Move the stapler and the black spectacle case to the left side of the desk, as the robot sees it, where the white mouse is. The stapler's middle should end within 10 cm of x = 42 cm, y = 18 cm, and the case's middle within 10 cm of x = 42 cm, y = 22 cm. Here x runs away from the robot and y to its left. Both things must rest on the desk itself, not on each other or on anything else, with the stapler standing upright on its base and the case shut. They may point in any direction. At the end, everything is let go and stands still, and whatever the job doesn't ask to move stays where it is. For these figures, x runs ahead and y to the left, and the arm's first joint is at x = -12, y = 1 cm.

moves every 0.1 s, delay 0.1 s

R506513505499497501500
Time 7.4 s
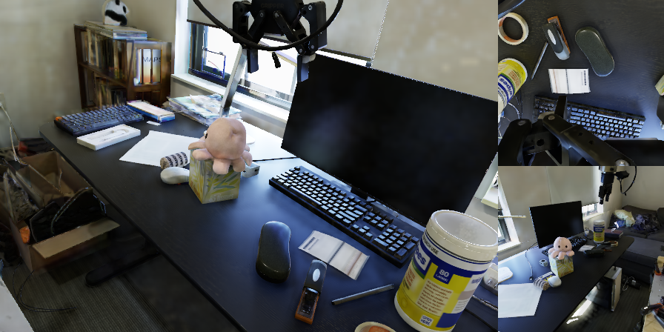C526 R515526382518598508423509563088e403440314

R513525510498493502500
R513525510499493502500
R516532513499491502500
R517536514499489502500
R517537515499488503500
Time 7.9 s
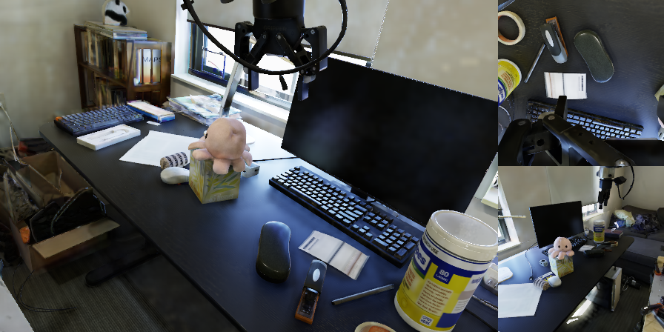C526 R516534383515599506419509558088e407440319

R518541516499487503500
R519543516499486503500
R519542516499487503500
R519542516498487503500
R520542517498486503500
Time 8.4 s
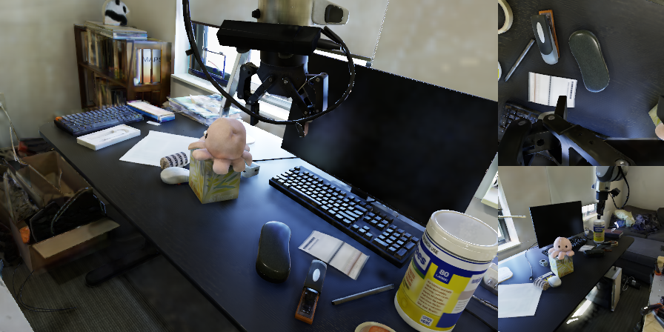C526 R520550387510599505411506545088e417442328

R520541517499486502500
R521542517499486502500
R521543517499487502500
R520542517498487502500
R520543517498487502500
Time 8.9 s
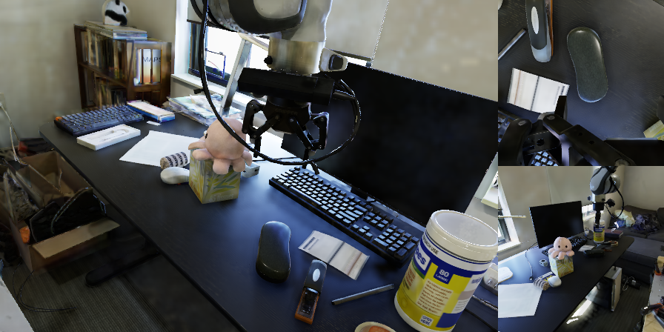C526 R524567390505600503405504531088e427446338

R519541518499487502500
R518537517499488502500
R517530515500490502500
R516524513501492501500
R515519512502494501500
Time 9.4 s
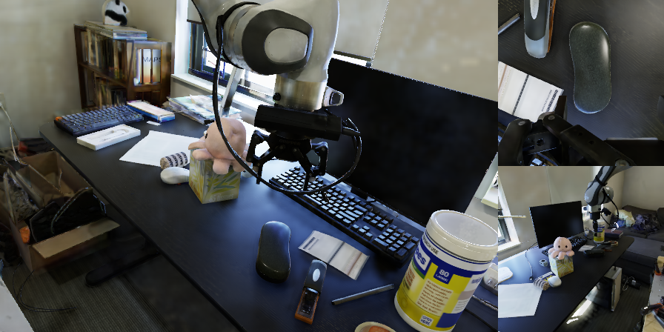C526 R527582394501600499402501518088e437453347

R514515510502495500500
R512512509502496500500
R511510509502497500500
R509508509502497500500
R506504506502498500500
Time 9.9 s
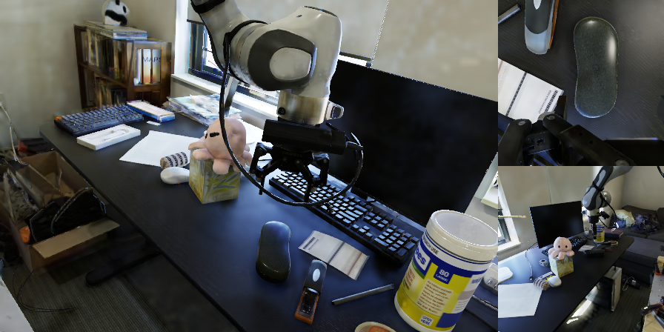C526 R529587395500600498401500513088e441457351

R503502504503498500500
R501500502503498500500
R501499502503499499500
R501499502
R501499503
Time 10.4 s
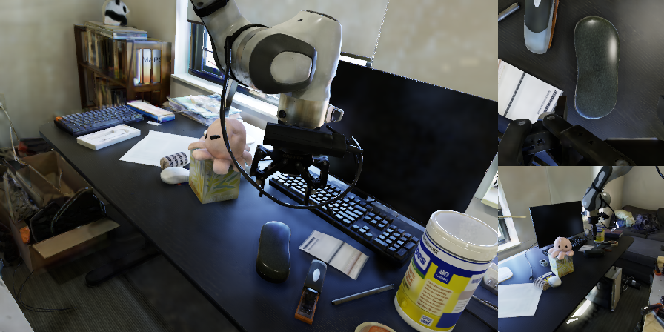C526 R529589395499600498401500512088e441458351

R500499503
R500499502
R500499502
hold
R499498500
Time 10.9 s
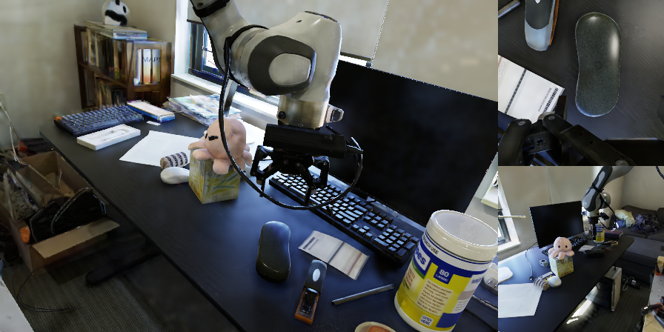C526 R530589396500600499401500512088e442458351

R499497500
R498497500
R498497500
R498497500
R499498499
R499498499
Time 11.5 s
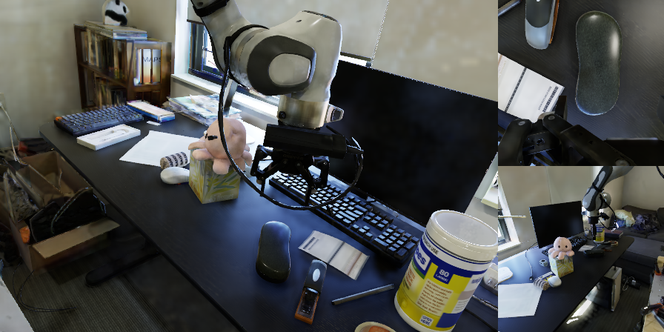C526 R530589396500600500401500512088e442457351

hold
hold
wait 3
R504511502500499500500
R507522504
R508537504500498500500
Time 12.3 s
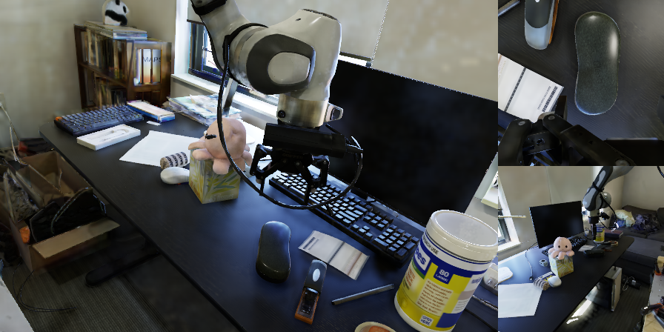C526 R529588396500600500401500511088e442457351

R508550504
R508549503499498500500
R508552503
R509552504
R510545506
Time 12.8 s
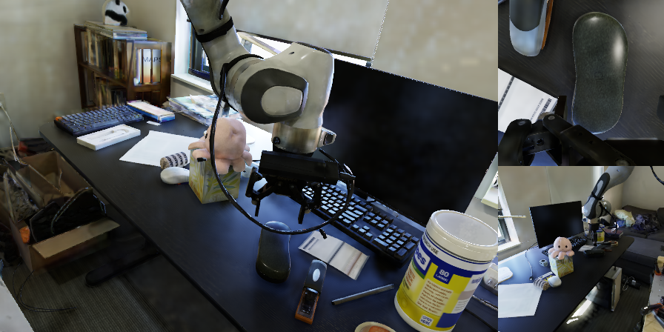C526 R529602395500600500400500510088e447463354

R511544507
R511542507
R511540507
R511535507
R511531507
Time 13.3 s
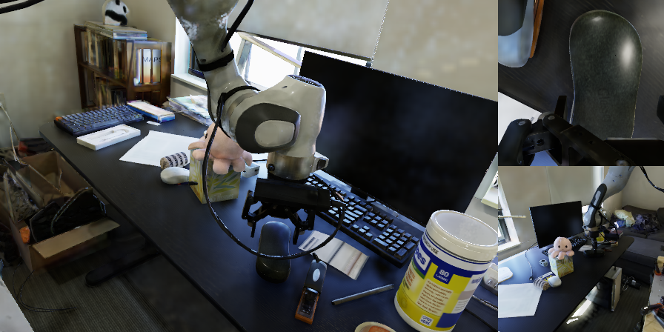C526 R529615395499600500400500509088e452470358

R511527507
R510523507
R509521506
R509519506
R506516504
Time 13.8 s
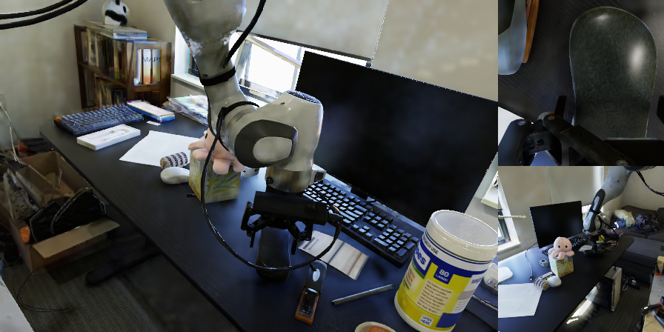C526 R529621395500600499400500509088e455474359

R504513503
R502511502
R502510502
R502509502
R502509502
R502509502
R502509502
R502508502
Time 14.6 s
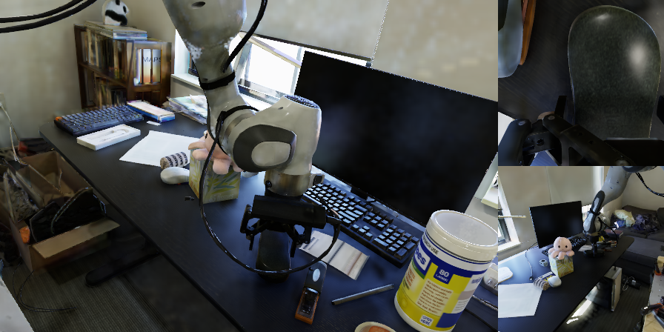C526 R529623395500600500400500509088e455475360

R503506502
R503503502
R504501502
R504499502
R503499502
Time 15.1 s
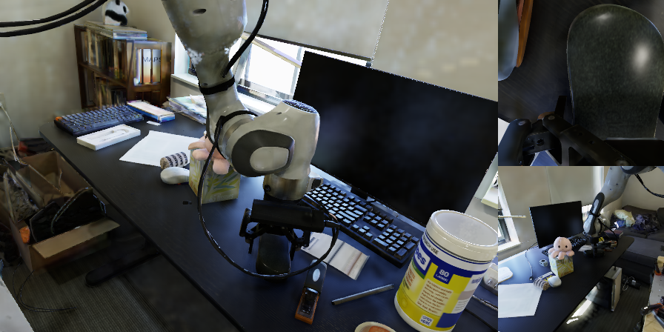C526 R529625395500600500400500509088e456476360

hold
hold
R498500499
R498500499
R498500499
R498500499
R498499499
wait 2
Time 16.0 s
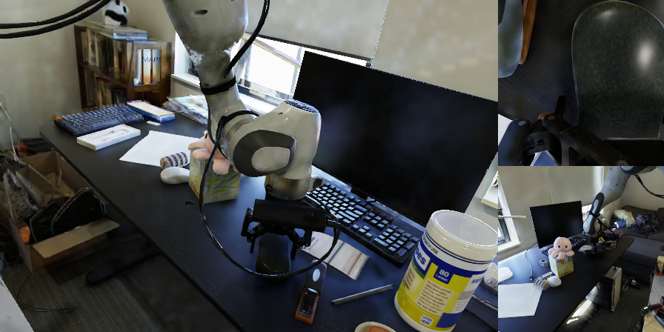C526 R530625396500600500400500509088e456477360

hold
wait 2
R500499500500500500460
R500499500500500500460
R500499500500500500460
R500499500500500500460
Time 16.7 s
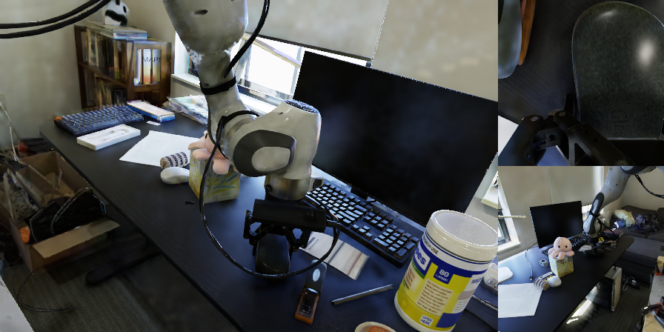C526 R529625395500600500400500509072e456477360

R500499500500500500460
R500499500500500500460
R500499500500500500460
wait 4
R496485498
R492470496
R479458500500497500490
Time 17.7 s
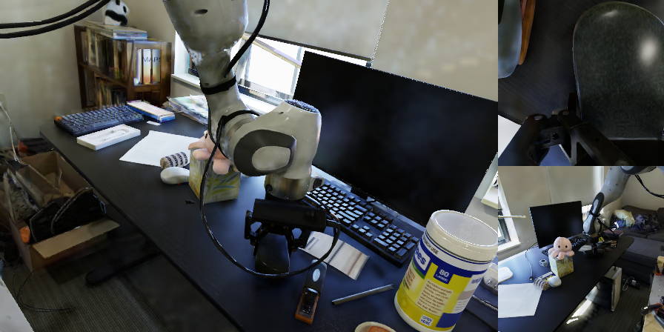C526 R529624396500600500400500509069e456475360

R466450503500494500490
R453461507499488500490
R445474510499483499490
R449487508498483499490
R450495506499482498490
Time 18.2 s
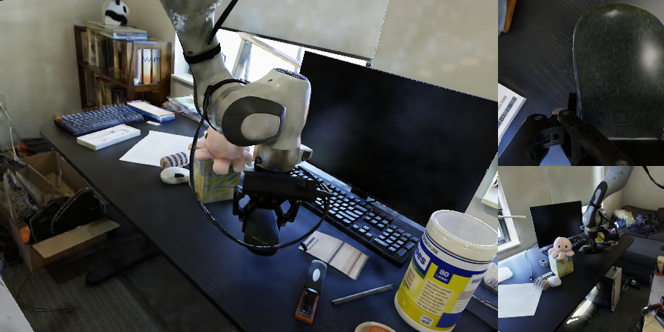C526 R519612400498600501400498499069e448466357

R453497505499481497490
R456498504500481497490
R455496505500481497490
R454495507500481497490
R456494507500481496490
